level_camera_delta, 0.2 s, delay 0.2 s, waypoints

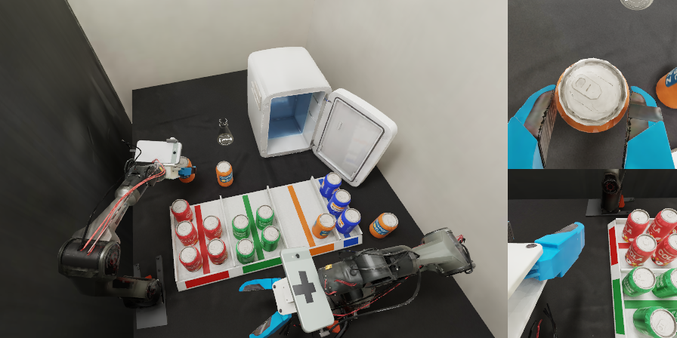R 2 704 59, -81 57 -15, -19 -2 98, 88. L -265 846 573, 9 77 63, 99 0 -14, 57. Camera 971, 1 83 56, 100 -2 0

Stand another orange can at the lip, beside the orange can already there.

R500501500499499500501 L522491486501500499471
